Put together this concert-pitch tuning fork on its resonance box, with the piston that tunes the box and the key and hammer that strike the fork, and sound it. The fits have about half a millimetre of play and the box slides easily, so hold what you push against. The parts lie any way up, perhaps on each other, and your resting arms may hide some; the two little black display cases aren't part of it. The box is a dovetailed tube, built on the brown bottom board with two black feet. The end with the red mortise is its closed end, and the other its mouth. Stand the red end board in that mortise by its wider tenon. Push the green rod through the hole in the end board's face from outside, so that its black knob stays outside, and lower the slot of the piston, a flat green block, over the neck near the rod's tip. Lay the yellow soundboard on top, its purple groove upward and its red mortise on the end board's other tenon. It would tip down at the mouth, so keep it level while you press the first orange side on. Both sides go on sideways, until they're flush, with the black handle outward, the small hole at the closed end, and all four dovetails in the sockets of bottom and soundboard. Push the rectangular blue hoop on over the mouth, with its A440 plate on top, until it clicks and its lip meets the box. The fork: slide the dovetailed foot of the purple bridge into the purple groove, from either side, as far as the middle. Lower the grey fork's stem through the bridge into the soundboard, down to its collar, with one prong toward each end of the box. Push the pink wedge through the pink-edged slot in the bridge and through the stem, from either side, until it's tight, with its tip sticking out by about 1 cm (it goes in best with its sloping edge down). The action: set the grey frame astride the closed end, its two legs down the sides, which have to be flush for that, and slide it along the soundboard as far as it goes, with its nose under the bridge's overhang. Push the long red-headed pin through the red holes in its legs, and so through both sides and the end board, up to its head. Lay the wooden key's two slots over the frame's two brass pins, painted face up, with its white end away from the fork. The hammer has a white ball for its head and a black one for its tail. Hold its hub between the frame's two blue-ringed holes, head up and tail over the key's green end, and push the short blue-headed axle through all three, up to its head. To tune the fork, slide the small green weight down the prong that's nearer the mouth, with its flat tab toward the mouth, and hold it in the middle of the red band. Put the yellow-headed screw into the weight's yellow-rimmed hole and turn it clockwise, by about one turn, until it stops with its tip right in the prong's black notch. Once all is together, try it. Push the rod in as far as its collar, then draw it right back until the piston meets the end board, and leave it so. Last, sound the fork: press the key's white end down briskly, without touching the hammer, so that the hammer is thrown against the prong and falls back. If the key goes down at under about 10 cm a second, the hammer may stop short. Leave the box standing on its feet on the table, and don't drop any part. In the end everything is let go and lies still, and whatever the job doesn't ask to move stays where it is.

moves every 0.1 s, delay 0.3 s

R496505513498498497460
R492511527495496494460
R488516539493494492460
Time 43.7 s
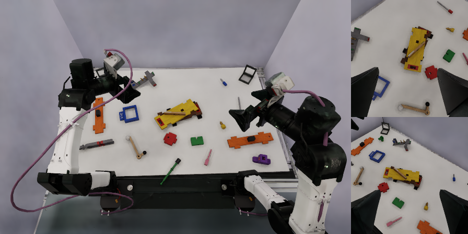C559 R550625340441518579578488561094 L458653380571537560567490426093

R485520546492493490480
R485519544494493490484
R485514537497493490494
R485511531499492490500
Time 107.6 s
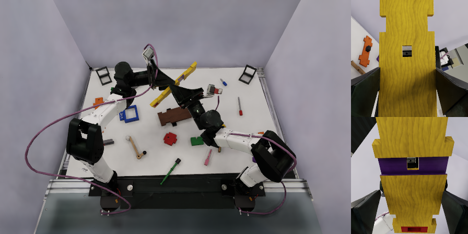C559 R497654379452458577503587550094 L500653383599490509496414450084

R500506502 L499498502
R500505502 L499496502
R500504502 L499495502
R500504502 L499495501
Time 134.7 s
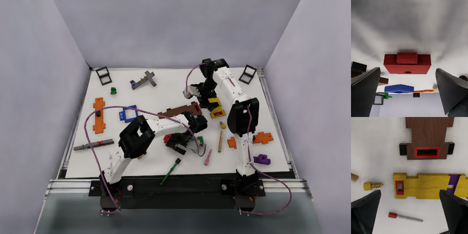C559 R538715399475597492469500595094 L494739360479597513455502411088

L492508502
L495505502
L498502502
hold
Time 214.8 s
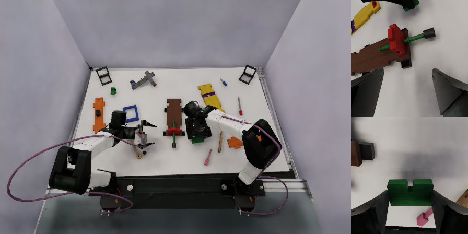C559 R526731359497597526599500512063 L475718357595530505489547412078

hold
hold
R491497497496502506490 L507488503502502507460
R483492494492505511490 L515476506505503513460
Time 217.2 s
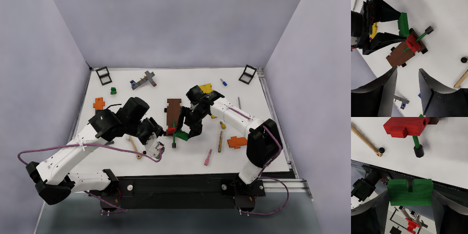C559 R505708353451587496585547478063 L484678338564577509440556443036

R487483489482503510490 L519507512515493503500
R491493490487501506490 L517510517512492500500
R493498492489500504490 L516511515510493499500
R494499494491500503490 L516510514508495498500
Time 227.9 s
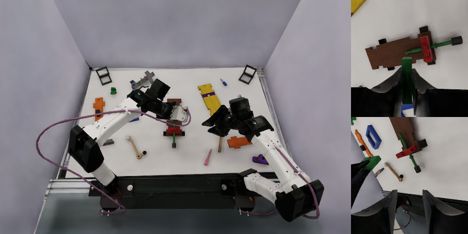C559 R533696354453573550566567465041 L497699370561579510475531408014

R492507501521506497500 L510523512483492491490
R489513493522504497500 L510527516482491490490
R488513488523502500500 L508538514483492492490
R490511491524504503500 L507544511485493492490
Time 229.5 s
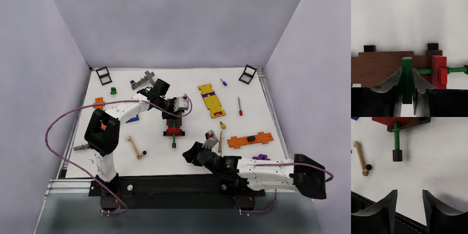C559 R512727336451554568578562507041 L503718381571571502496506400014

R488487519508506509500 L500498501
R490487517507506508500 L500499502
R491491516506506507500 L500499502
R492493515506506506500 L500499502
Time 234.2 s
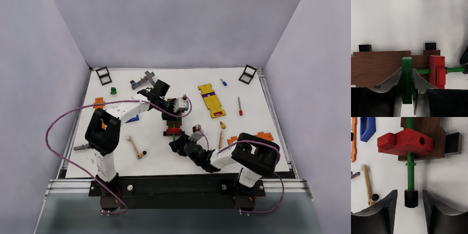C559 R497735353450544575572569508041 L502719380571571500496504400014

R501501500500501500460
R502501500500501500474
R501501500500501500482
R501501500500501500482
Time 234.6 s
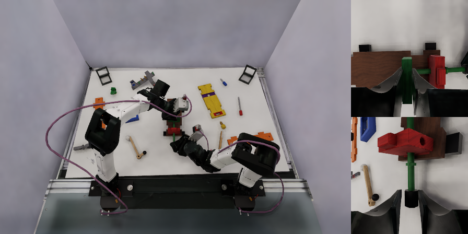C559 R497735353450544575572569508020 L502719380571571500496504400014

R501501500500501500481
R501499500498501500490
R501498500496501500490
R500497500494501500490
R500496500492501500490
R499495500491501500490
R499495500490501500490
R499496500492501500490
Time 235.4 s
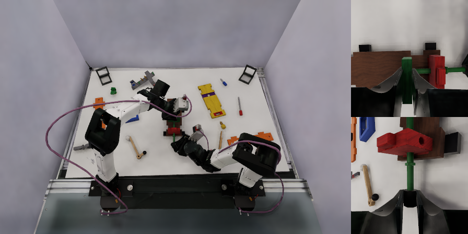C559 R497735353451545575572569506020 L502719380571571500496504400014

R499497499494501500490
R499498499496500500490
R499498499497500500490
R499498499497500500490
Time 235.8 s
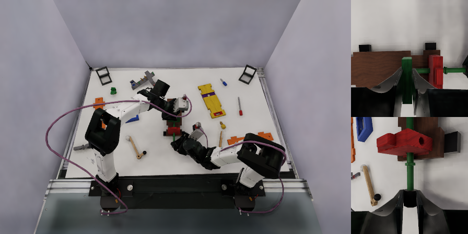C559 R497734353451550572572569501020 L502719380571571500496504400014

R499498499
R499498499
hold
hold
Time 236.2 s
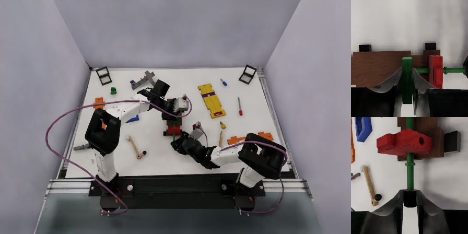C559 R497734353452551571573569500020 L502719380571571500496504400014

hold
hold
L500502500
L500505500
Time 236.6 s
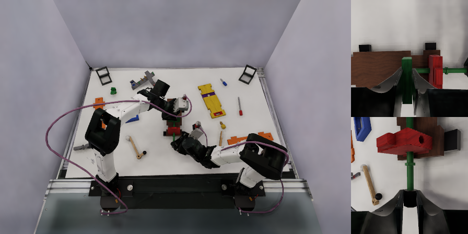C559 R497733353452552570573569499020 L502719380571570500496504400014

L500508500499500500490
L500511499
L500513498498501501490
L499513497
L499514497
L499513496
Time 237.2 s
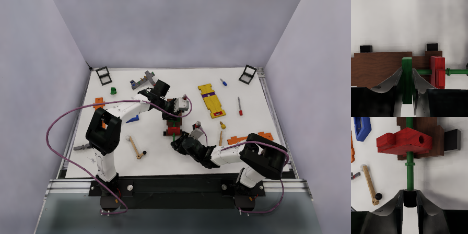C559 R497733353452552570573569499020 L503721381571570501496505400014

L499511494
L498511491
L497511490497500502490
L496512490497500502490
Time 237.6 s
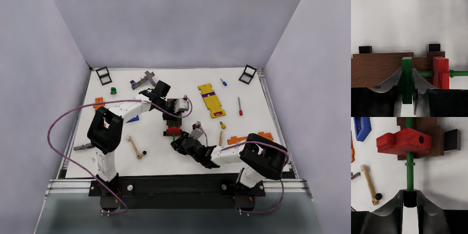C559 R497733353452552570573569499020 L503722382571570501496505400014

L497511493497500502490
L497511496497500502490
L497512496497500502490
L497511497497500502490
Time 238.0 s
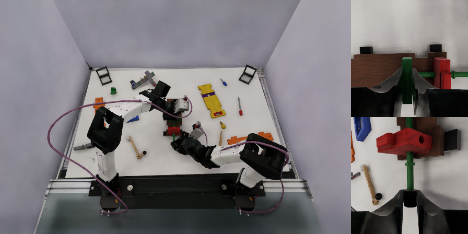C559 R497733353452552570573569499020 L504723382571570501496505400014

L497508495
L497505493
L497506491
L497506489
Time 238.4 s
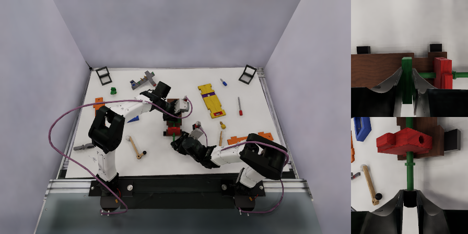C559 R497733353452552570573569499020 L503725382571571500496504400014

L497507490
L497507491
L497507493
L497508494
L497510494
L497512494
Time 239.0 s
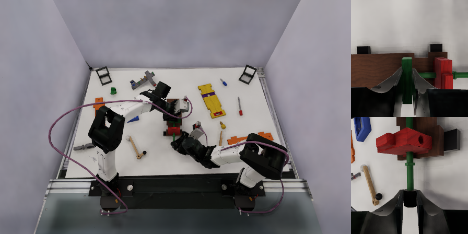C559 R497733353452552570572569498020 L503725382571571500496504400014

L497514493
L497516493
L497516493
L497515493
L497515493
L497515493
L497515493
L497515493
L497515493
L497515493
L497515493
L497515493
L497515493
L497515493
L497515493
L497513493
L497511493
L496508492
L496506492
L496504492
L496502492
L496500492
L496499492
L496497491
L496496491
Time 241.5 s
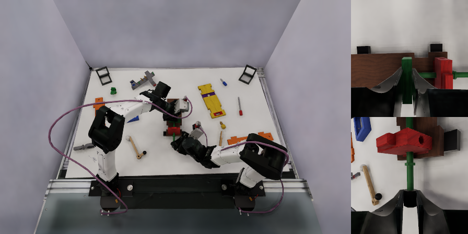C559 R497733353452552570573569499020 L503725382571571500496504400014

L496496491
L496496491
L496496491
L496496491
L497496491
L498496493
R501502499 L499497495
R502504499 L500499497
R503505498 L501500498
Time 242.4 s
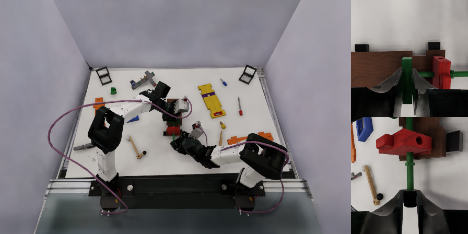C559 R497733353451551571572569500020 L502724381570572500496503400014

R504506498498501498490 L501501498
R504506498498501498490 L501501498
R504506499498501498490 L501501499
R504506499 L502501499
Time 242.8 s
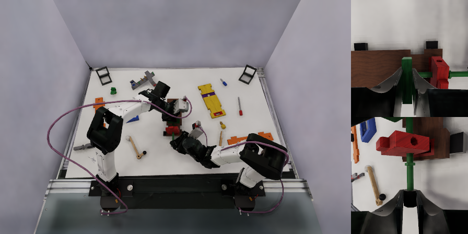C559 R496732353450550571571570500020 L502723380570572499496503400014

R504506499 L502501500
R503505498 L502501500
R503504499
R502503499
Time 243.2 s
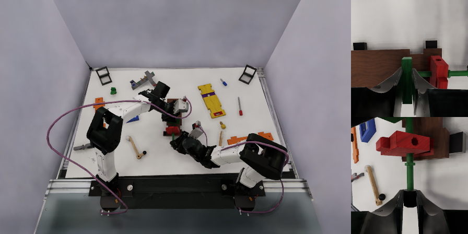C559 R496732353451550571571570500020 L502723380570572499496502400014

R501502500
hold
hold
hold
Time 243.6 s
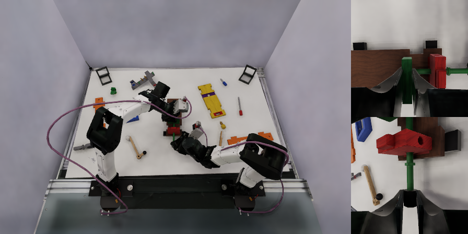C559 R497733353452552571572569499020 L502724380570572499496503400014

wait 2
L500502499
L501503498
L501504498
L501504498
L502504498
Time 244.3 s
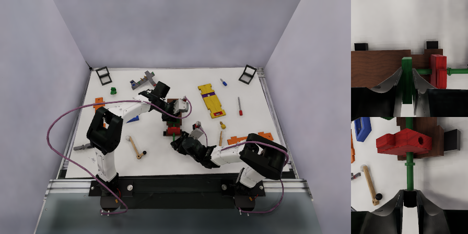C559 R497733353452552570572569498020 L502723381570572500496503400014

L502505499
L501506499
L501506500
L501507499
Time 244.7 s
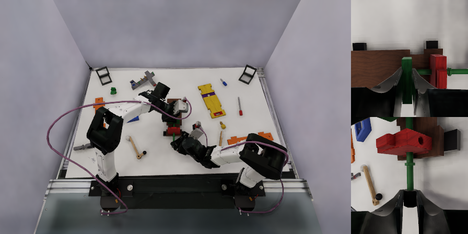C559 R497733353452552571572569498020 L502724380570572500496503400014

L501508499
L500507500
L500506499
L501505500
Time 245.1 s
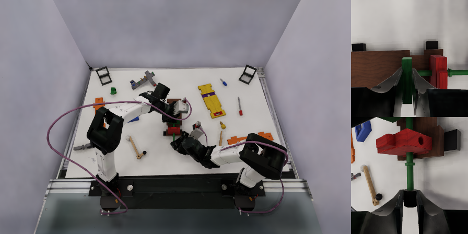C559 R497733353452552571572569498020 L502725380570571500496504400014

L500505499
L500505499
L500505499
L500505499
L500505499
L500505499
L500504499
L500504499
L500503499
